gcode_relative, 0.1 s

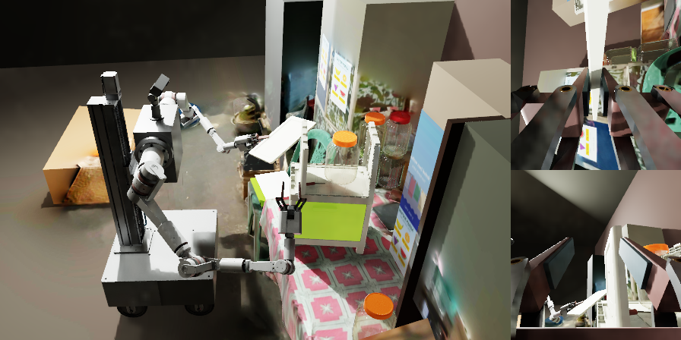R 628 -459 447, 8 77 63, 100 -10 0, 54. L 580 289 217, 84 -36 41, 44 1 -90, 10. Base. Head -7 35. Camera 446 -1847 1467, 3 83 -56, 100 -3 0

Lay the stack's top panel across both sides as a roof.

T1 G91 G1 X0.0 Y0.0 Z0.0 A0.0 B0.0 C0.0 S54.7
T2 G91 G1 X5.8 Y-6.1 Z25.6 A0.5 B1.0 C-3.5 S0.0
